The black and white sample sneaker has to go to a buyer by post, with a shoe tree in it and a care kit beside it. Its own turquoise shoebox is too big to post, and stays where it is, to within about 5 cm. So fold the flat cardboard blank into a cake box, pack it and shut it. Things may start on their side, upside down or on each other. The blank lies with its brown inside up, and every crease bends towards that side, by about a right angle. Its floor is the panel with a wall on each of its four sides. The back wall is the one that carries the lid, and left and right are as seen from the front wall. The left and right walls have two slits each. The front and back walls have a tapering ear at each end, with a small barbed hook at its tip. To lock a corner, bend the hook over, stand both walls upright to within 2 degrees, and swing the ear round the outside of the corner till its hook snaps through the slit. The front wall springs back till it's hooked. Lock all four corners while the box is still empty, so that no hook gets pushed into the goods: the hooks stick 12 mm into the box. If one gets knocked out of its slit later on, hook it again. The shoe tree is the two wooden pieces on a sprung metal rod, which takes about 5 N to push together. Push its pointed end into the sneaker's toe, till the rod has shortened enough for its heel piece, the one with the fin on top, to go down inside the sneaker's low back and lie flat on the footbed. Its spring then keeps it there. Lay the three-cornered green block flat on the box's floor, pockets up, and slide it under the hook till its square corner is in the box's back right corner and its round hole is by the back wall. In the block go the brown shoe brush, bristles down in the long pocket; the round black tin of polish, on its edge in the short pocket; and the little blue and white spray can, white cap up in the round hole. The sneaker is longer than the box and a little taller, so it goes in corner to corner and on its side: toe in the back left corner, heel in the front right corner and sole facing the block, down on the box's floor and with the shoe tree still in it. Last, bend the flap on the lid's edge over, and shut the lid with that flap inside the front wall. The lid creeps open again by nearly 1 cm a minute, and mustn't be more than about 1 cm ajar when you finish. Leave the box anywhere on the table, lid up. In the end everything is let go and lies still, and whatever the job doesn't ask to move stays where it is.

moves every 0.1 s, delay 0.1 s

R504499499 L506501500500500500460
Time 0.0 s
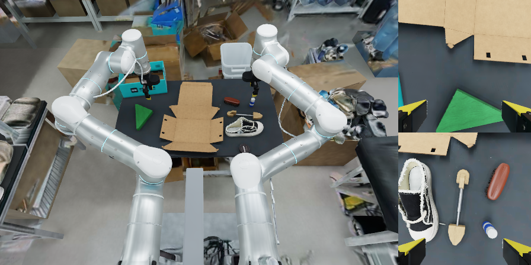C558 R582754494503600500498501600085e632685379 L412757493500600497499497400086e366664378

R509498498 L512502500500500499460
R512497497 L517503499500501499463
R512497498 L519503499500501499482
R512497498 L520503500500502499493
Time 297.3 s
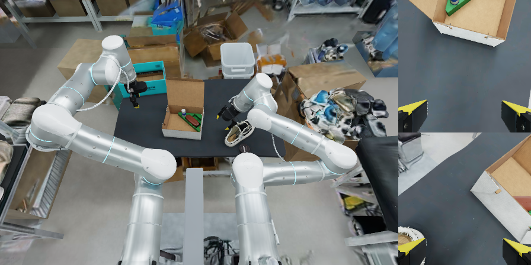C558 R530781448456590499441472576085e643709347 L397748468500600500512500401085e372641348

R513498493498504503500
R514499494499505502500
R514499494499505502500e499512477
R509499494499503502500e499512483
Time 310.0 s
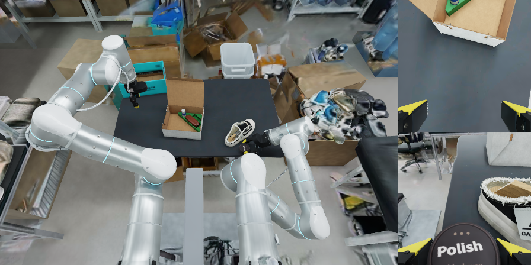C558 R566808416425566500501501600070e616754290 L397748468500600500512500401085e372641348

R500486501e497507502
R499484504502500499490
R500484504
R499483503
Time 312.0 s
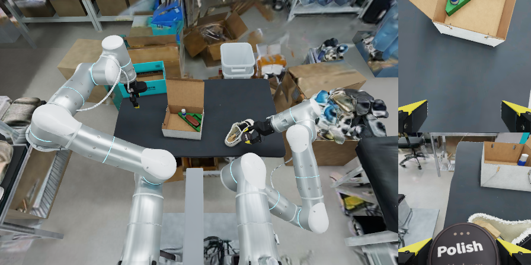C558 R566780422431572502500497600070e620757300 L397748468500600500512500401085e372641348

R497489513502499498490e504505518
R497489515502500498490
R498489513502500498490
R498490512502499498490
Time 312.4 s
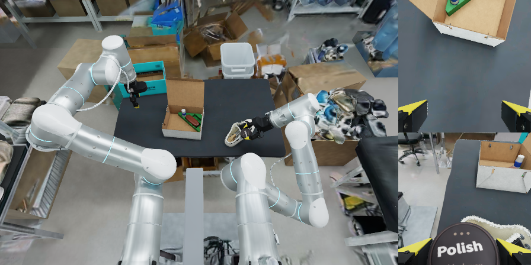C558 R564776426433574502499496600070e622757306 L397748468500600500512500401085e372641348

R499492513503499494490
R499494515505498489490
R495494513506497488490
R491495511505496489490
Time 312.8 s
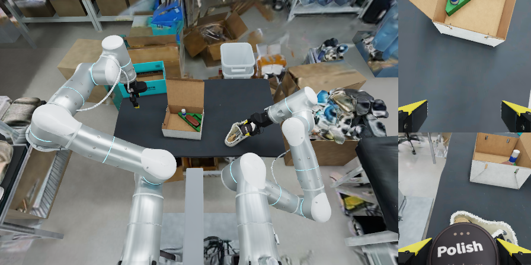C558 R566773432441581506497491600070e626755311 L397748468500600500512500401085e372641348

R492497512504496489490
R492497513504496489490
R493498508503497493490
R493499508503497493490
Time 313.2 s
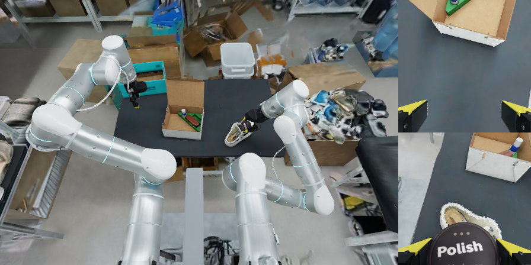C558 R565772436453588509493486599070e629752317 L397748468500600500512500401085e372641348

R496499512503497491490e505497521
R492498514504496490490e507496526
R491499511503497492490
R492500510502497492490
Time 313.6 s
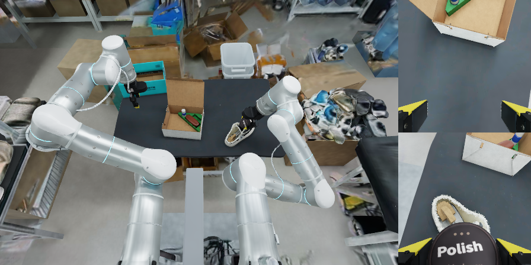C558 R564771442465593513488482598070e631750325 L397748468500600500512500401085e372641348

R494500513502497491490
R493500514503496491490
R493501512503496491490
R493502512502497491490
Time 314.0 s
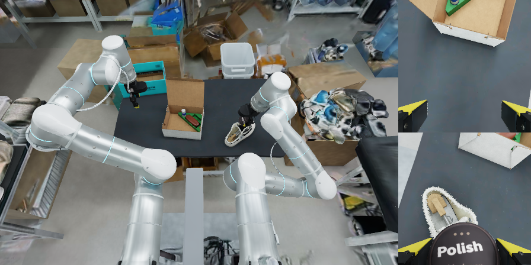C558 R563770447475596515483480597070e634747332 L397748468500600500512500401085e372641348

R493502512501496491490
R492502513501496491490
R493502514502497491490e502492526
R494503509501497494490e500497519
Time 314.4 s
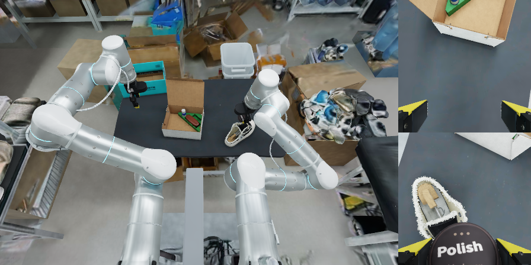C558 R562770452487598518478479595070e636742341 L397748468500600500512500401085e372641348

R493503508501497494490
R497502512502498492490
R494502513501497491490
R493503513501496491490
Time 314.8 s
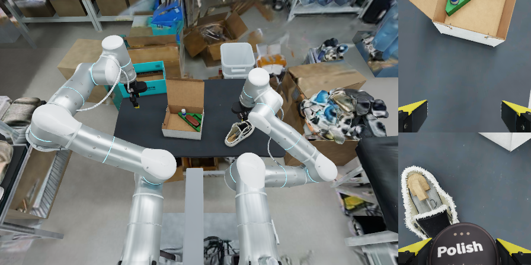C558 R562770457497598521474479594070e636739349 L397748468500600500512500401085e372641348

R495503510501497494490
R496504509500498494490
R498503512501498491490
R495503514501497489490
